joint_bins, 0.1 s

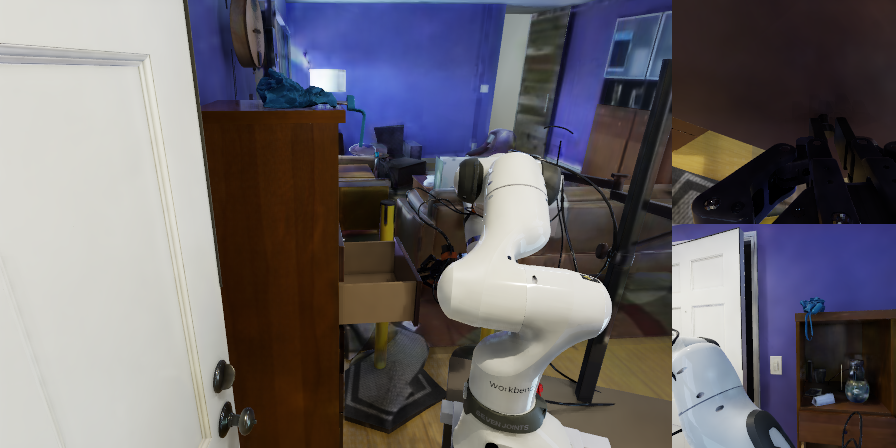R joints -87 55 -1 -93 85 115 -16, 658 228 -594, 12 90 -42, 65 25 72, 13. Camera -618 113 102, 88 29 -37, 31 -95 0

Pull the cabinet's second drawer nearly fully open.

128 128 128 128 128 128 128 1
